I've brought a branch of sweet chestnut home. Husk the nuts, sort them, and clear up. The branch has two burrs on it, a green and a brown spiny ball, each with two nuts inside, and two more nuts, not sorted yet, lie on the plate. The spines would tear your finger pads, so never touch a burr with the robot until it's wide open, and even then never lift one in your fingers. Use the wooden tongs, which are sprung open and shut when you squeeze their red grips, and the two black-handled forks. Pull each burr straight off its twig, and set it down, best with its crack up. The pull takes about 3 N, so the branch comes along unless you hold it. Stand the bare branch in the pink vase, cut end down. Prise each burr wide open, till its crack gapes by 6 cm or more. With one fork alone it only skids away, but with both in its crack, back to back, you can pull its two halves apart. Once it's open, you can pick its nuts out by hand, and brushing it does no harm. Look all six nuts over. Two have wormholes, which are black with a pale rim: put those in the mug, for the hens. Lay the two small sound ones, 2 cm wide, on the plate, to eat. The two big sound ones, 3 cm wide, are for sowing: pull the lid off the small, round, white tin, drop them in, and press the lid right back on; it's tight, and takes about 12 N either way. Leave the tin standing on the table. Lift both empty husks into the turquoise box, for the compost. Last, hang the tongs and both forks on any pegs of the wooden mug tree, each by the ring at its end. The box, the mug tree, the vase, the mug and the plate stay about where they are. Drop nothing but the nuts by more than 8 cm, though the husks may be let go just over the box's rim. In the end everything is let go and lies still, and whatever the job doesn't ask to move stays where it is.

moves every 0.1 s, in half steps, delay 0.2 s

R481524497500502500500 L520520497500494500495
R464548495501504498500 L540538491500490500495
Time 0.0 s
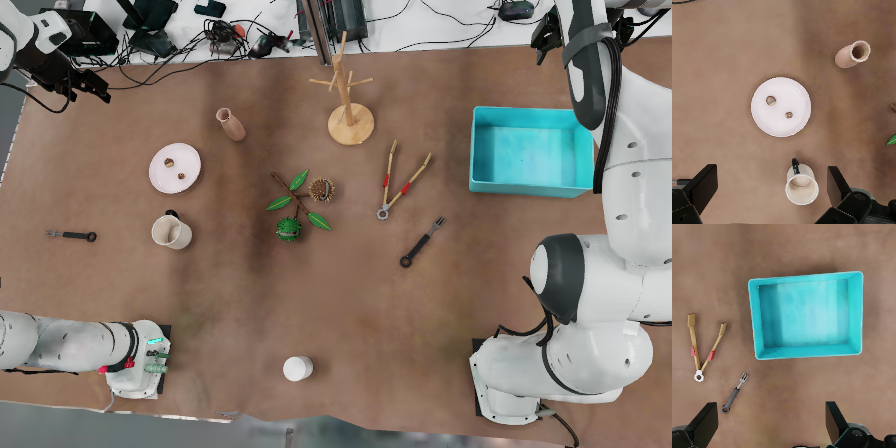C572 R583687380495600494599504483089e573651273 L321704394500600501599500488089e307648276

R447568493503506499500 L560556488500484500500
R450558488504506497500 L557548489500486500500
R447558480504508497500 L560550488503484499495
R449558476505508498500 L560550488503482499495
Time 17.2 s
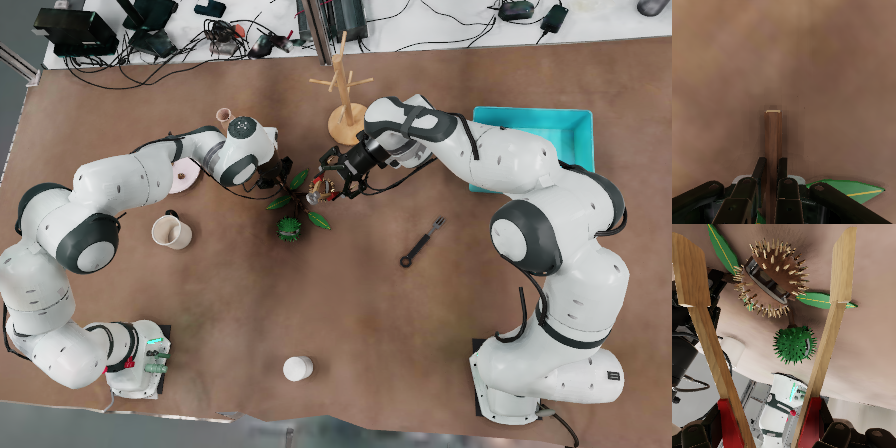C572 R451769354421550463558540429073e562670299 L410810377501600500577499564013e342677306

R466534483507494499500 L500502496
R469530486504496500500 L500502496
R471524492 L500502496
R475520496 L500502496
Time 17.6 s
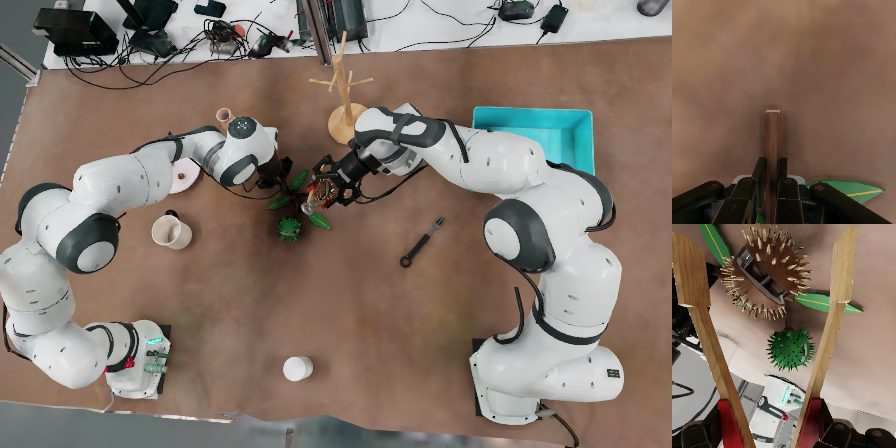C572 R446774350422551462560542432073e560672301 L410810377501600500577499564013e342677306

R483512503 L500502496
R485510503 L500502496
R487508504 L500502496
R484510501 L500502496
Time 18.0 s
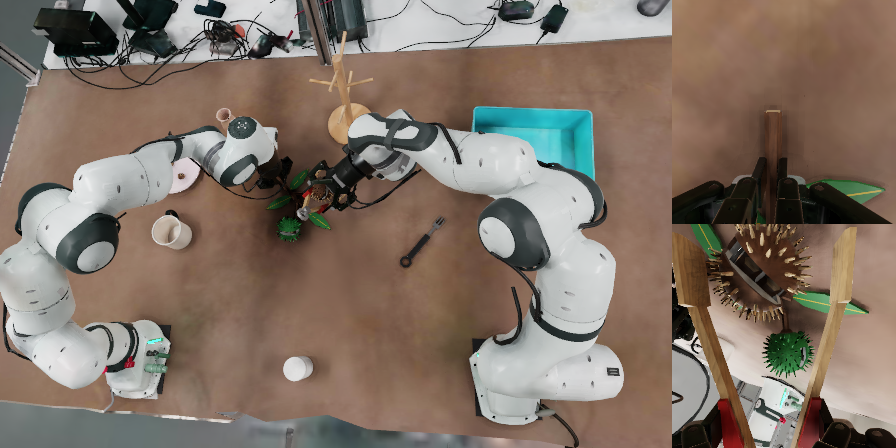C572 R442777348423551462561542433073e558674302 L410810377501600500577499564013e342677306

R482510500 L500502496
R480512499 L500502496
R486508502 L500502496
R491504504 L500502496
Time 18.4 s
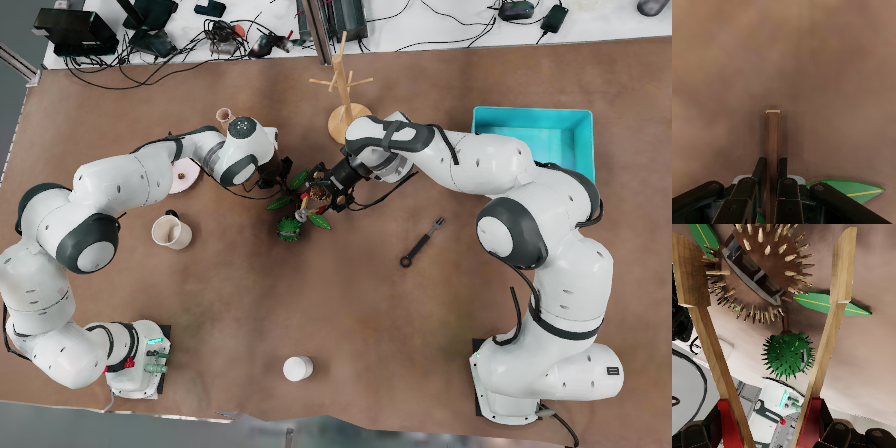C572 R440778347423551462561542433073e558675303 L410810377501600500577499564013e342677306

R494502508 L500502496
R495500509 L500502496
R496500507 L500502496
R496500507 L500502496
R496500507 L500502496
R496500507 L500502496
R496500507 L500502496
R497500505 L500502496
R497500505 L500502496
R496502503 L500502496
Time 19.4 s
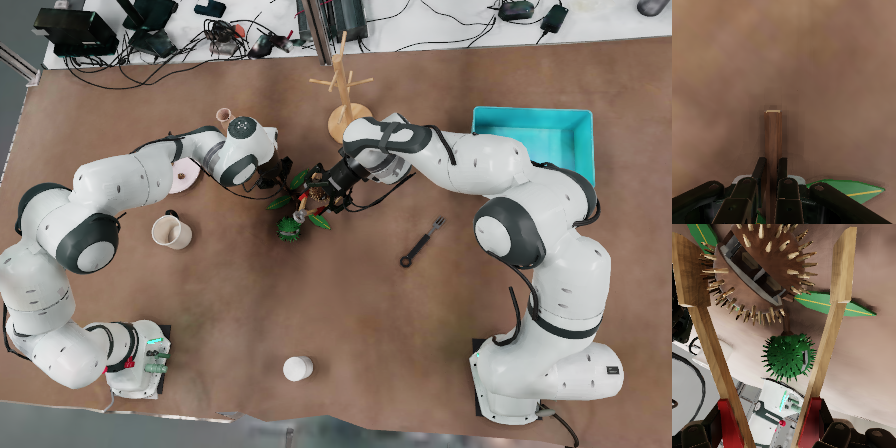C572 R439779348423551462561542433073e557675303 L410810377501600500577499564013e342677306

L500502496
L500502496
L500502496
L500502496
L500502496
L500502496
L500502496
L500502496
R502500501501500498460 L500502496
R502500501501500498460 L500502496
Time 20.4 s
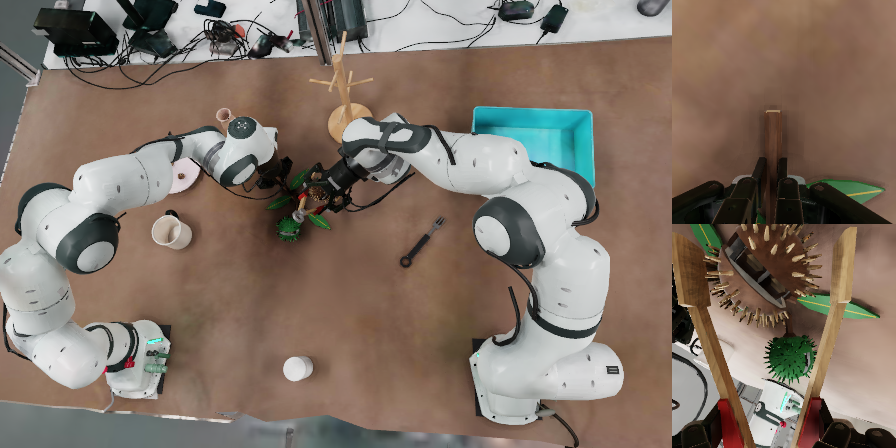C572 R439779348423551462561543433073e557675303 L410810377501600500577499564014e342677306

R501500498500500500460 L500502496
R501500498500500500460 L502502496
R501500498500500500460 L502502496
R501500498500500500460 L500502496
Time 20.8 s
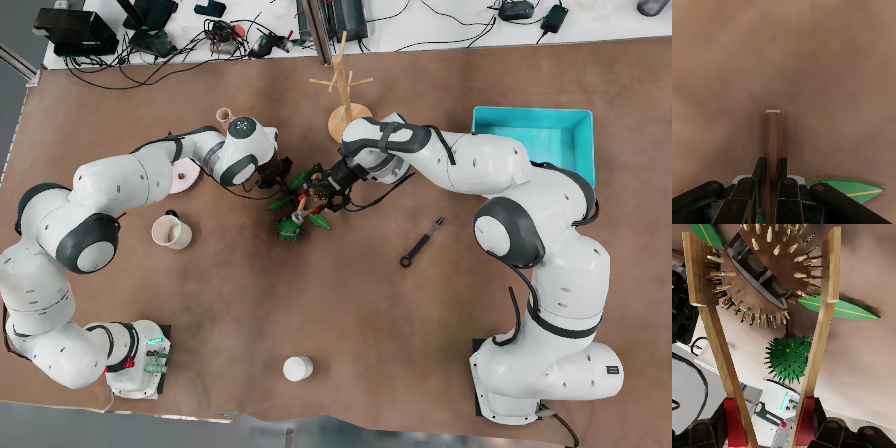C572 R439779348423551462561543433066e557675303 L410810377501600500576499564014e342677306

L502502496
L502502496
L502502496
L500502496
R512490499 L502502496
R521480499 L500502496
R530470499 L502502496
R538460500 L502502496
R547448497 L500502496
R553436493 L500502496
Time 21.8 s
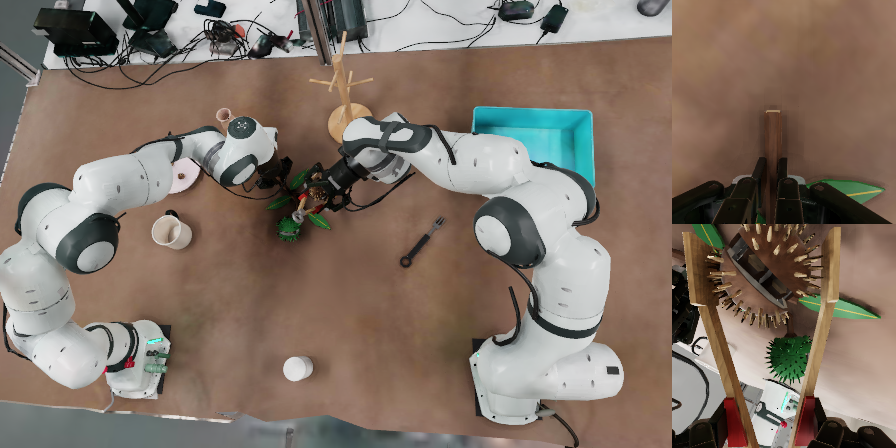C572 R439779349422551463560543433066e557675303 L410810377501600500576499564014e342677306

R555424490501498494490 L500502496
R554420478498496490490 L500502496
R542448461498494474490 L500502496
R531478448499492459490 L500502496
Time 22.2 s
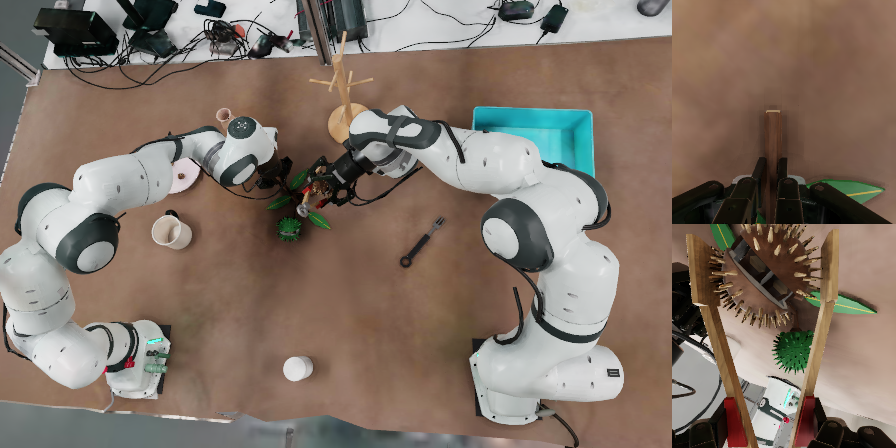C572 R444771351422551464560545434066e559671300 L410810377501600500576499564014e342677306

R525508439501488446490 L500502496
R521524437502486440490 L500502496
R520532443502488436490 L500502496
R521532455503490437490 L500502496
